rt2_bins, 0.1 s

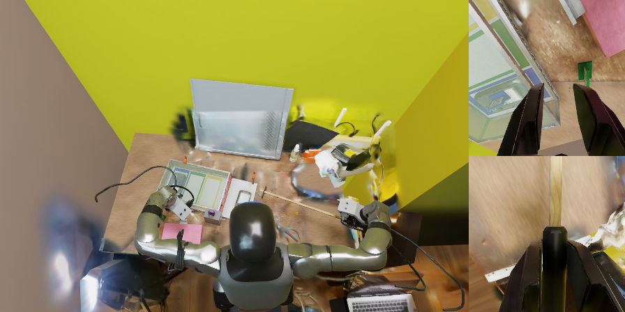R 160 -373 111, 10 23 -97, 90 -44 -1, 18. L 247 301 98, 10 11 -99, -75 66 0, 26. Camera -143 41 1156, 50 1 -87, -3 -100 -2

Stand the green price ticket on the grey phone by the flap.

0 128 128 128 128 128 128 255 127 132 125 128 128 132 176
